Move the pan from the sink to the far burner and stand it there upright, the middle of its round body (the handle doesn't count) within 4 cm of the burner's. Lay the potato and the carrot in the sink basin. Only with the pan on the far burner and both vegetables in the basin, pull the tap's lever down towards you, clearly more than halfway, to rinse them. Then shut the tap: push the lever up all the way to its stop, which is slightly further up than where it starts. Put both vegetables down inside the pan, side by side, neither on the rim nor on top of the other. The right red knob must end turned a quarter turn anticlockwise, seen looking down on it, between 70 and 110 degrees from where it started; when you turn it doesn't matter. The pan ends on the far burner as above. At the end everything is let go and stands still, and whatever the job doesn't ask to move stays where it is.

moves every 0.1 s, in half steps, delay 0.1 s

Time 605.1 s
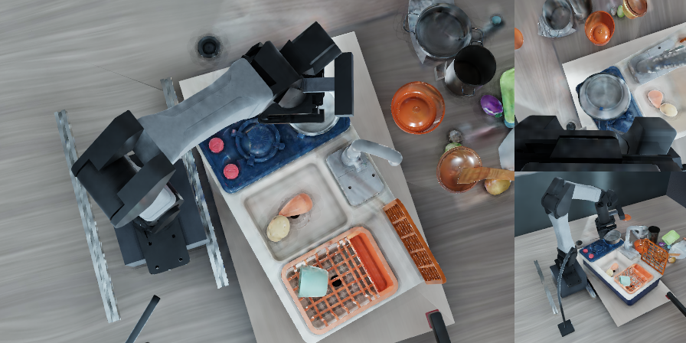C582 R504844329525597506494508400046

R487540482489500506500
R486536480489500506500
R486534480489500508500
R486532480491500506500
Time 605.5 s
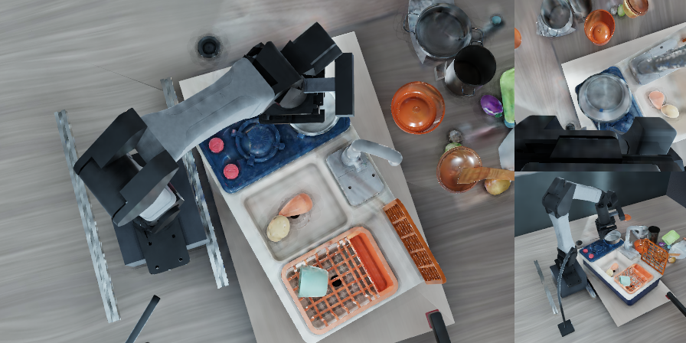C582 R504845329525597506494508400046

R487532482491500506500
R484530480491500506500
R484528480491500506500
R487524484491502506500
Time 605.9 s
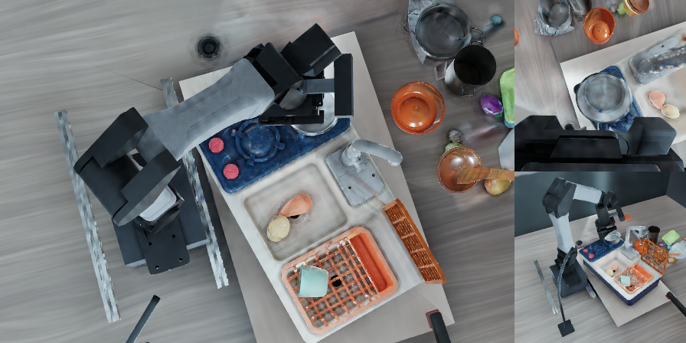C582 R503847328523597505495506400046

R494514491494502503500
R499506496
hold
hold
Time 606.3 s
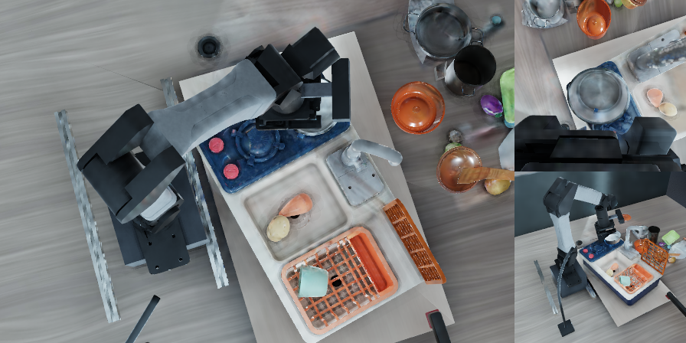C582 R503849327522597502494504400046

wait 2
R500500500500500500495
R498500500500500500495
R500500500500500500495
R500500500500500500495
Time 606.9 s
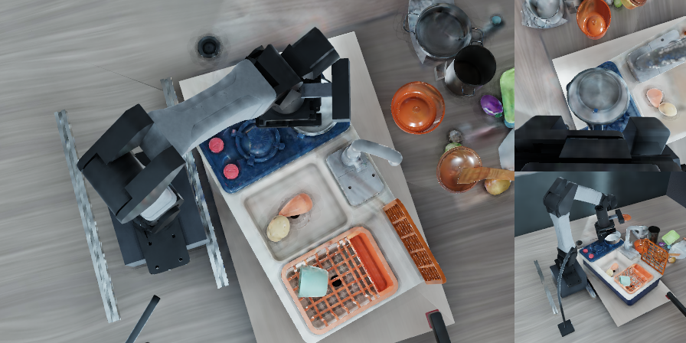C582 R503849327522597502494503400039

R500500502500500500495
R500500502500500500495
R500500502500500500495
R500500502500500500495
